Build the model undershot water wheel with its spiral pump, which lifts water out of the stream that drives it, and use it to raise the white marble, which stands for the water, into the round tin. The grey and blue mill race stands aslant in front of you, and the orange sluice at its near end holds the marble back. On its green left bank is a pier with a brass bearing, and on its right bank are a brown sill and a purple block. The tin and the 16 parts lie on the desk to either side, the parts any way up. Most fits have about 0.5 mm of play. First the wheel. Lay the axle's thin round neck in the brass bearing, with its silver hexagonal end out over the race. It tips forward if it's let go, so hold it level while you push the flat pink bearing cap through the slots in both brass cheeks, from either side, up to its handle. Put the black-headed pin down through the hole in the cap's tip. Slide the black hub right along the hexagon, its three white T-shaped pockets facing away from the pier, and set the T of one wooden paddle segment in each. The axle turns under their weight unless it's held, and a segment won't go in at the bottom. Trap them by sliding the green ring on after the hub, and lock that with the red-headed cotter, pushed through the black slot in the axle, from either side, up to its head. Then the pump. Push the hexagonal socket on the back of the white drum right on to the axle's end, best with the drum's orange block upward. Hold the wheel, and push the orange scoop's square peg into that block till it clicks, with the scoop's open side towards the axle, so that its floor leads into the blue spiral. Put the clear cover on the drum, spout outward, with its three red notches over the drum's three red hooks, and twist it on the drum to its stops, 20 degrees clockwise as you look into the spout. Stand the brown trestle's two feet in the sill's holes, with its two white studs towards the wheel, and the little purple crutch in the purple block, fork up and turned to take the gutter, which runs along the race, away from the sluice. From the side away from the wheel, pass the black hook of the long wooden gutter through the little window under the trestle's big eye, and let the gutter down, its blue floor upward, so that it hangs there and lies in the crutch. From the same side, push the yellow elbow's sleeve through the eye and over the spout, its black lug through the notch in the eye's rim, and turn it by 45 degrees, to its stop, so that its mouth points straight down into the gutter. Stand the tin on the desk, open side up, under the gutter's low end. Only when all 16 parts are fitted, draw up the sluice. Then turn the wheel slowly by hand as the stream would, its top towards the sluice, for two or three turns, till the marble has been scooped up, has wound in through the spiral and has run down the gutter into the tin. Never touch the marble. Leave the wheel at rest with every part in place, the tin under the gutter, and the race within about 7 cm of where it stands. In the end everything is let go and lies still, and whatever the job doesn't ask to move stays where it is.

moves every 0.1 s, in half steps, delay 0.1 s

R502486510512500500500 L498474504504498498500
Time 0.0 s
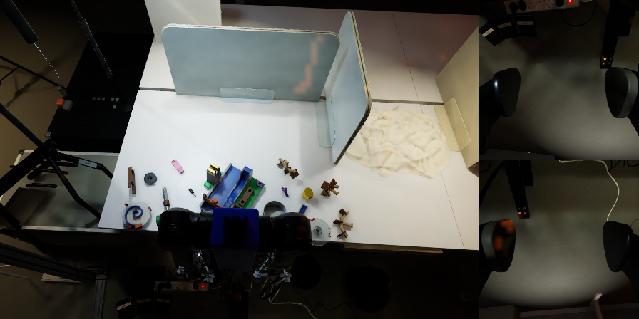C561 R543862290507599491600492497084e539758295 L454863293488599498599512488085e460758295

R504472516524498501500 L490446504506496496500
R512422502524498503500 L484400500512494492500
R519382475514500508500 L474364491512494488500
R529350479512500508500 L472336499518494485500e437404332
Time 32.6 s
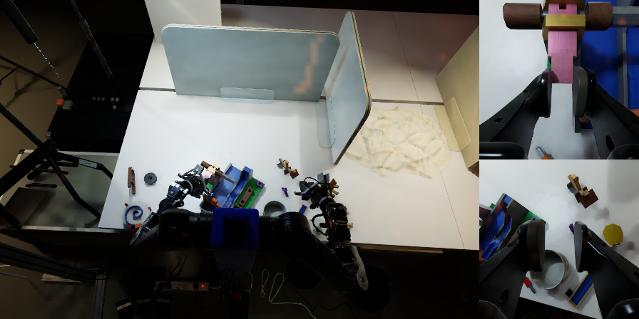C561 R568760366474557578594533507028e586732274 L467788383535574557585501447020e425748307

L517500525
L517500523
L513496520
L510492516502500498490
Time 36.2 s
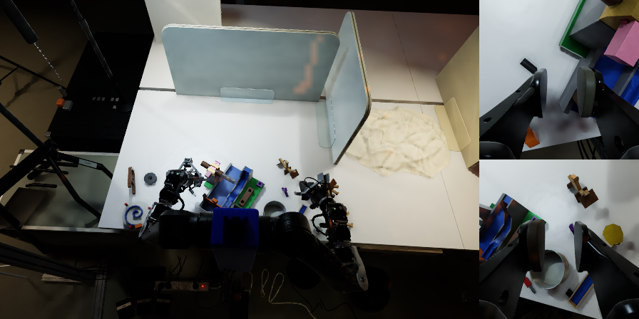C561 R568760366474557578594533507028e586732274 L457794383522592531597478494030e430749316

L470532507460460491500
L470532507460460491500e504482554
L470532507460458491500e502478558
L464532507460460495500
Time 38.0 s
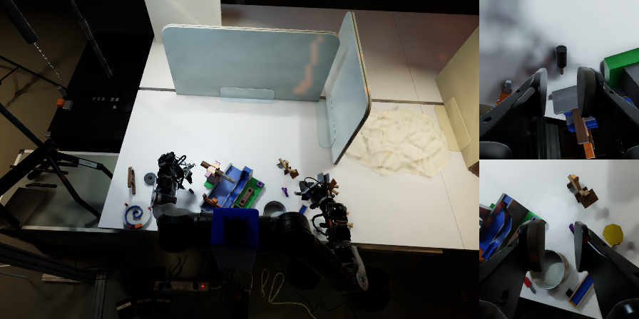C561 R568760366474557578594533507028e586732274 L446808384524596486576491564030e438742340

L508500502496496508500
L506500500
hold
hold
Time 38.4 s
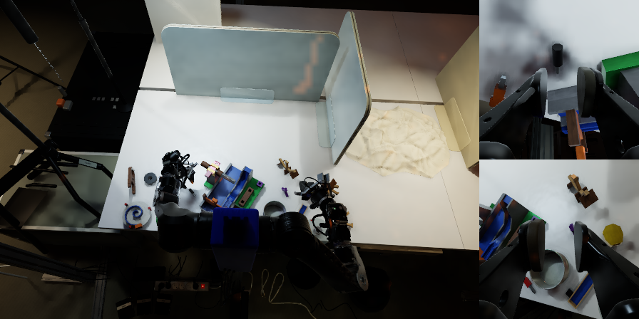C561 R568760366474557578594533507028e586732274 L448808385521597485575494566030e440742341

hold
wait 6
L500520492
L502540486498500502500
L506544486
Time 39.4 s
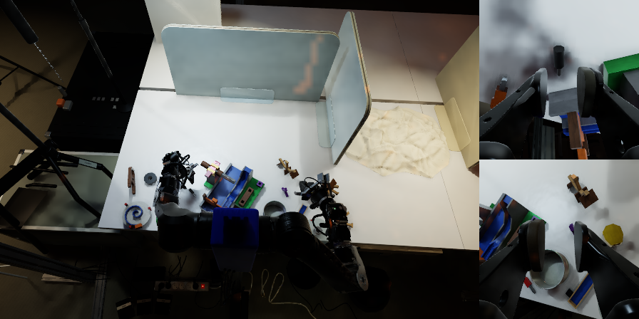C561 R568760366474557578594533507028e586732274 L447812383519597484575496565030e441742341

L512534494
L512524504
L512520506
L510510506502498498471
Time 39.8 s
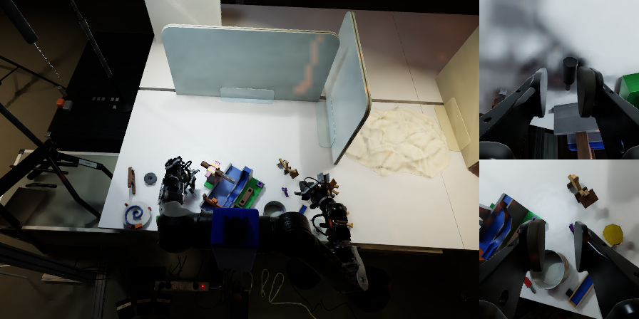C561 R568760366474557578594533507028e586732274 L448818381519597483576497565030e444742343

L508502506502498498471
L504496510504498500484
L502498508504498500489
L502498506502500498489
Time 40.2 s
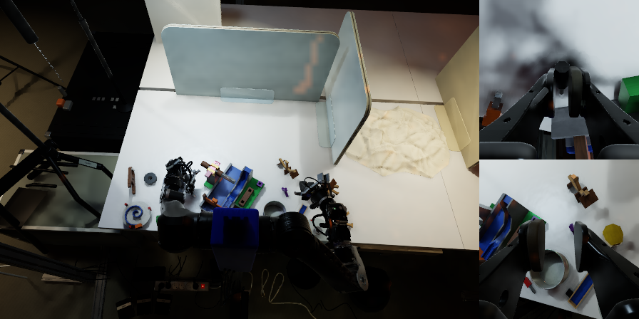C561 R568760366474557578594533507028e586732274 L448818381519597483575497566012e445742344

L500500502500498498489
L500498504
L502496508
L502498504
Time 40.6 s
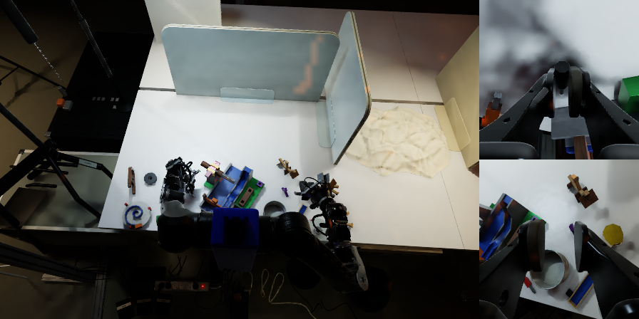C561 R568760366474557578594533507028e586732274 L449819381520597483575496566013e445742343

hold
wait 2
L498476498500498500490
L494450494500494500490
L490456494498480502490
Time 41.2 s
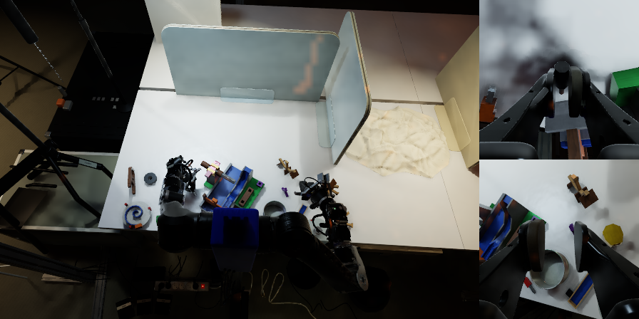C561 R568760366474557578594533507028e586732274 L451813383522596485573494568012e444743341

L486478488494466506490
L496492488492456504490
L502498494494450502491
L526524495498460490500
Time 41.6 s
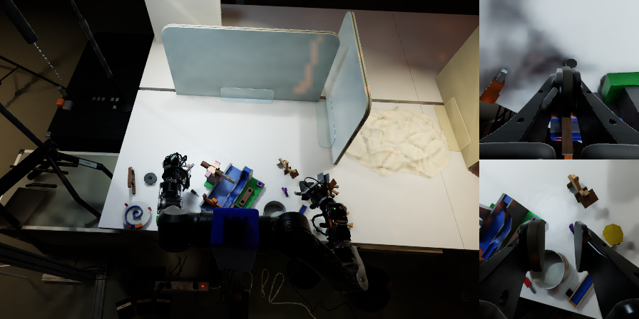C561 R568760366474557578594533507028e586732274 L444809382516598487554502584000e444746337

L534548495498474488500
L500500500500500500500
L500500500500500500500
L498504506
